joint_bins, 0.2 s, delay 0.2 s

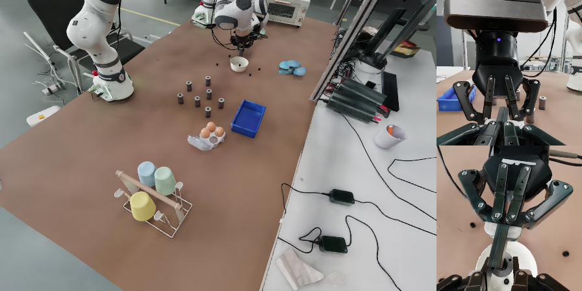R joints 24 38 25 -99 25 150 -77, 464 57 136, -10 53 -84, 98 18 0, 30. L joints -27 32 3 -123 -109 101 155, 462 69 181, -4 -100 -5, -100 4 1, 0. Camera 832 -1083 769, -21 54 -82, 89 45 6

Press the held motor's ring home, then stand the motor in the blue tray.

127 128 129 128 126 128 129 0 128 128 128 128 128 128 128 1
